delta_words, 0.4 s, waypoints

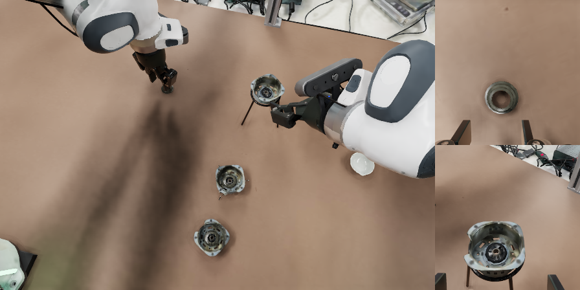R 169 562 360, -34 65 68, 89 -1 46, 87. L -172 702 505, 0 100 1, 82 1 -57, 49. Camera 757, 0 92 39, 100 0 0

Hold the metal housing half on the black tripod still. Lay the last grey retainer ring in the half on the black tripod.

R left 13 down 6 away 8 tipnear 1 tipleft 1 open 1 L right 7 down 5 away 7 tipnear 1 cw 2 close 1
